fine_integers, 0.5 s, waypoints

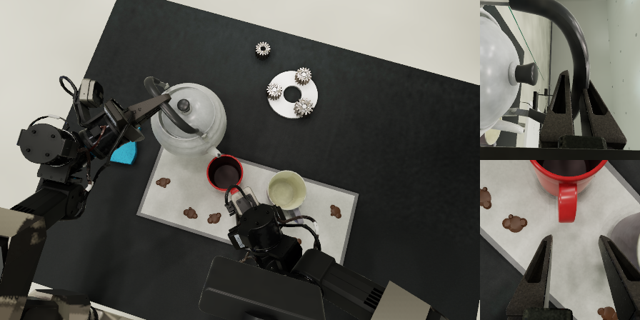R 314 31 115, 41 40 -82, 71 -70 1, 44. L 449 236 296, 81 -59 -1, 0 -2 100, 11. Camera 285 39 810, 19 6 -98, 29 -96 0
31447,3061,11526,-25808,-10773,-8237,4395,44938,23619,29573,14595,7260,7464,1094

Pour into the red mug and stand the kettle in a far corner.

32110,4310,10526,-25781,-10761,-8083,4448,45219,24751,29373,14581,7665,7561,0
